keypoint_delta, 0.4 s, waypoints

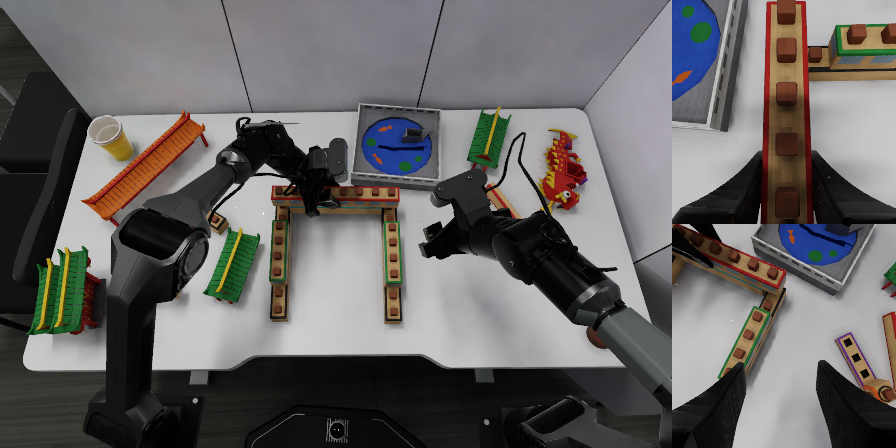R 165 649 295, -22 85 48, 91 0 41, 51. L -18 773 423, 51 86 -1, -2 1 -100, 31. Camera 852, -2 91 42, 100 2 0

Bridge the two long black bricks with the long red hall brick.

R500500500495500498504500501 L500508500500500529499500467
